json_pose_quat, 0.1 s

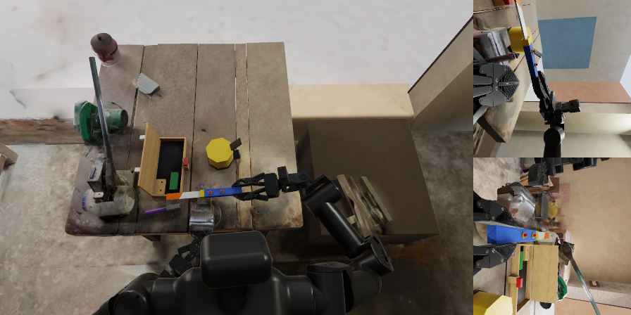R 359 -10 190, -7 98 -19, 100 7 0, 28. L 203 90 187, 80 -60 0, -60 -80 0, 0. Camera 17 -13 1265, 41 0 -91, -1 -100 0
{"right": {"position": [0.359, -0.010, 0.190], "rotation": [0.463, -0.527, -0.565, -0.435], "gripper": 0.028}, "left": {"position": [0.203, 0.090, 0.187], "rotation": [0.224, 0.672, -0.225, 0.669], "gripper": 0.000}}

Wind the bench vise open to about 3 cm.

{"right": {"position": [0.359, -0.010, 0.191], "rotation": [0.463, -0.526, -0.565, -0.435], "gripper": 0.000}, "left": {"position": [0.200, 0.113, 0.190], "rotation": [0.222, 0.685, -0.238, 0.652]}}
